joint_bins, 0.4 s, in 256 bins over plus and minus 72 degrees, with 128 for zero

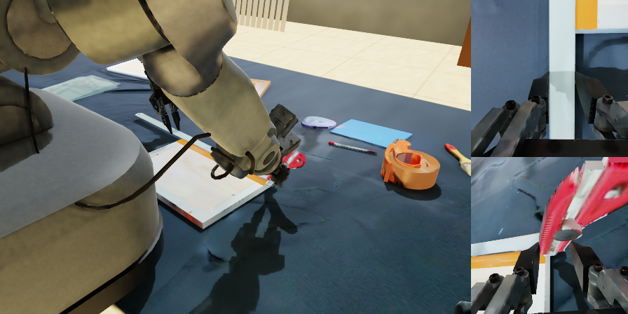R joints -94 49 12 91 57 1 -1, 310 -276 60, 70 26 -67, 0 -93 -36, 32. L joints 42 -53 24 -76 16 15 55, 367 138 28, -1 -35 -94, -100 6 -1, 26. Camera -323 -691 527, 67 56 -49, 65 -76 0

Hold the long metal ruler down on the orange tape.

122 139 145 149 164 112 162 0 128 128 128 128 128 128 128 0
